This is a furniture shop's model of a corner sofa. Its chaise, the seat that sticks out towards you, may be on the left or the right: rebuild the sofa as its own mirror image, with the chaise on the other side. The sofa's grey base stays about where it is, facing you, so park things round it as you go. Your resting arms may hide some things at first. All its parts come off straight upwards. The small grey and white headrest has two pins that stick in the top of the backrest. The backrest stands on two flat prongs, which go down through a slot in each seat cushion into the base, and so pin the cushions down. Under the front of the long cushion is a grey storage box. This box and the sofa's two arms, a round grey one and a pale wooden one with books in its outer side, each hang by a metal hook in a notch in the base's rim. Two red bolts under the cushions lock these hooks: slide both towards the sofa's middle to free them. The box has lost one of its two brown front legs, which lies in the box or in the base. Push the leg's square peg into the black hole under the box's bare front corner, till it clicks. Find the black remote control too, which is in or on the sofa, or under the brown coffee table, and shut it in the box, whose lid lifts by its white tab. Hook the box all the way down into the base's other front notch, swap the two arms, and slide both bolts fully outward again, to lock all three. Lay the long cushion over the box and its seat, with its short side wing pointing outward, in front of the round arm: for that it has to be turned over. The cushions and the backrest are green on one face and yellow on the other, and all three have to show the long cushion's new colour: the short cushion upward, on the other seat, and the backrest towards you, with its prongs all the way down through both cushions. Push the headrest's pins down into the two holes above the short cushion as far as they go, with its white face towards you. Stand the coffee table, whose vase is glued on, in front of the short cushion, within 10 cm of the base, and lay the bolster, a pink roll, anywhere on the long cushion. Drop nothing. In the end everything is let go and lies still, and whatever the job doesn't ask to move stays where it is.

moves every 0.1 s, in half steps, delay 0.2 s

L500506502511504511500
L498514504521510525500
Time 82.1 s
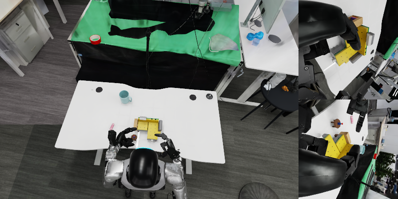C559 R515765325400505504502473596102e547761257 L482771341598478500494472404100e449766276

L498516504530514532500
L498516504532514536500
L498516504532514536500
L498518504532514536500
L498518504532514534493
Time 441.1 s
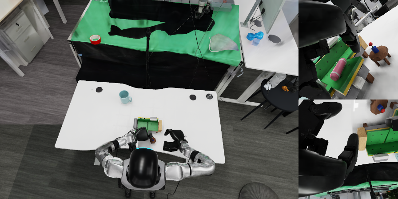C559 R537785340451587502467480592047e579732289 L495797351501586550400501500090e439751311

L496504500500498500485
L496504500500500500494
L496504498
L498502500
L498502500
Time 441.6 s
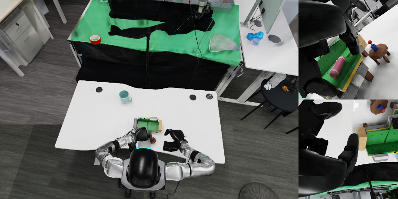C559 R537785340451587502467480592047e579732289 L495798351501586551400501499071e440752311

L494502498500504502500
L492502498500508502500
L490502499498510500500
L490502499498512500500
L492500500500508500500
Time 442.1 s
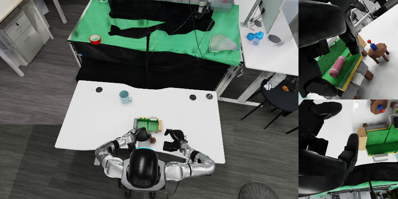C559 R537785340451587502467480592047e579732289 L494798351502586551400501502071e439751311

L496498500
hold
hold
hold
hold
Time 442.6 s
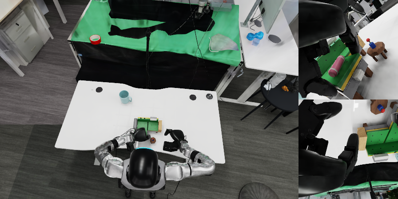C559 R537785340451587502467480592047e579732289 L493799351504586551400501506071e439750312

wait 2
L500498502500500500526
L500500502500500500526
L500500500500500500519
L500500500498500500512
L500500500498500500509
L500500500500498500507
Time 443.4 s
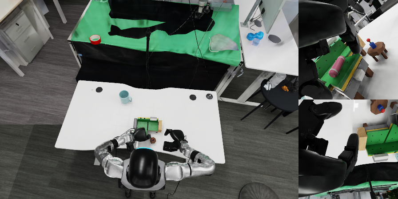C559 R537785340451587502467480592047e579732289 L493798351504586551400500507086e438750312

L498502500500498500505
L500502502500498500505
L500500500
L502484500502502498500
L506468500506504496500
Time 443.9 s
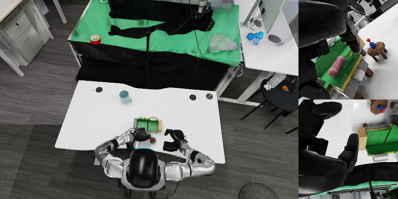C559 R537785340451587502467480592047e579732289 L493799351504586550400501506090e438750312

L502454498502502498500
L496446496496500500500
L469448492494508502500
L451454487496516498500
L449464487498518498500
